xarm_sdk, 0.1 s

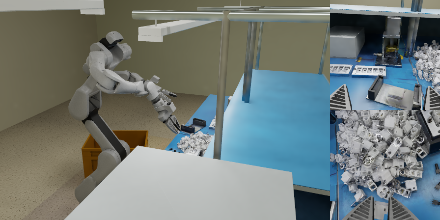R 480 -56 96, 50 22 -84, -22 -90 -37, 22. L 337 260 199, 93 0 -36, 1 -100 2, 119. Camera 993 -1658 848, -33 88 -34, 94 35 0
right.set_servo_cartesian([480.0, -56.0, 95.7, -156.3, -23.8, -23.6])
right.set_gripper_position(156)
left.set_servo_cartesian([336.6, 260.2, 199.4, 176.0, -68.9, 4.3])
left.set_gripper_position(844)

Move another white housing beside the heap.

right.set_servo_cartesian([473.4, -41.1, 80.8, -158.5, -16.5, -29.5])
right.set_gripper_position(78)
